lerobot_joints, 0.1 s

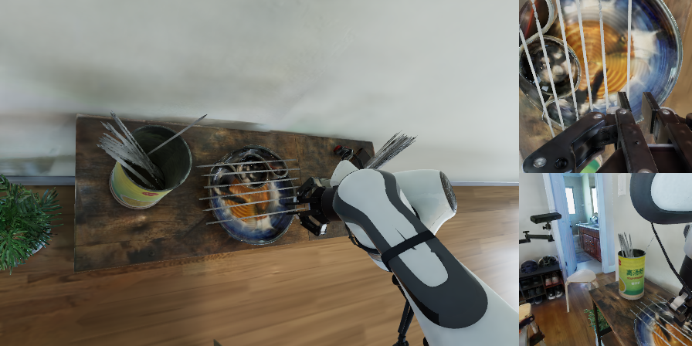R joints -18 14 -12 -122 21 131 -135, 503 -246 165, 7 19 -98, -100 0 -7, 19. Camera 447 197 769, 20 -51 -84, -12 -86 49
{"j1.pos": -17.9, "j2.pos": 13.8, "j3.pos": -12.3, "j4.pos": -121.6, "j5.pos": 20.6, "j6.pos": 131.3, "j7.pos": -134.6, "grip.pos": 21}

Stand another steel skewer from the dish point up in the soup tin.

{"j1.pos": -16.0, "j2.pos": 24.3, "j3.pos": -14.7, "j4.pos": -117.5, "j5.pos": 11.0, "j6.pos": 140.4, "j7.pos": -132.0, "grip.pos": 21}
